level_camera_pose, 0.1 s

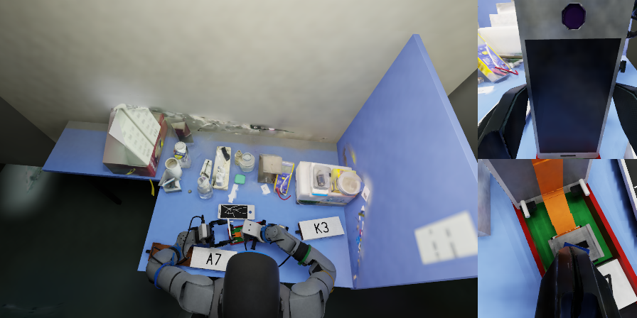R 46 996 218, -62 77 16, 24 -1 97, 0. L -22 923 212, 98 -11 15, 15 1 -99, 64. Camera 1026, 1 87 50, 100 -2 0
R512749304438577516524499597000 L495731303598489515515501401064

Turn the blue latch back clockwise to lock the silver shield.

R512748303438577516524500597000 L495731303598489515515501401052
